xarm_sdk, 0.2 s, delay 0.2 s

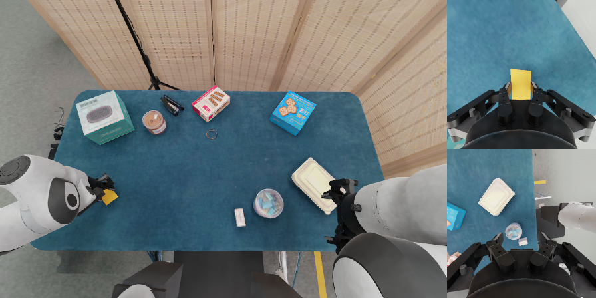R 329 -247 310, -2 1 -100, -100 2 2, 85. L 350 448 59, -1 0 -100, -78 63 0, 45. Camera 293 -1 767, 37 3 -93, 10 -99 1
right.set_servo_cartesian([329.4, -246.7, 310.3, 179.0, 0.3, -91.4])
right.set_gripper_position(850)
left.set_servo_cartesian([349.7, 447.9, 58.6, 179.8, -0.2, -129.1])
left.set_gripper_position(449)

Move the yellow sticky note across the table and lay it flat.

left.set_servo_cartesian([338.1, 478.7, 26.8, 179.9, -0.2, -129.2])
left.set_gripper_position(448)
